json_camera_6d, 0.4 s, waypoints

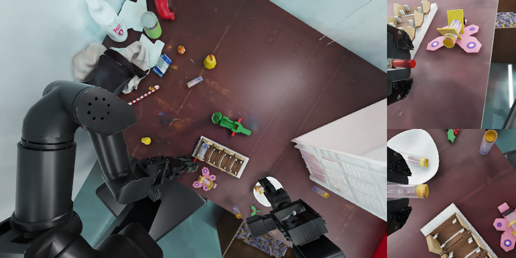R 283 231 674, 2 -6 100, -42 -91 -5, 21. L -3 150 754, 63 1 78, -72 -38 58, 13. Camera 778, 0 5 -100
{"right": {"position": [0.283, 0.231, 0.674], "rotation": [-0.908, 0.416, 0.041, -0.418, -0.907, -0.046], "gripper": 0.021}, "left": {"position": [-0.003, 0.150, 0.754], "rotation": [-0.300, 0.925, 0.232, -0.719, -0.379, 0.582], "gripper": 0.013}}

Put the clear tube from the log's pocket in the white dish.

{"right": {"position": [0.337, 0.261, 0.721], "rotation": [-0.991, 0.128, 0.036, -0.130, -0.990, -0.060], "gripper": 0.010}, "left": {"position": [-0.003, 0.150, 0.754], "rotation": [-0.300, 0.925, 0.232, -0.719, -0.379, 0.582], "gripper": 0.000}}
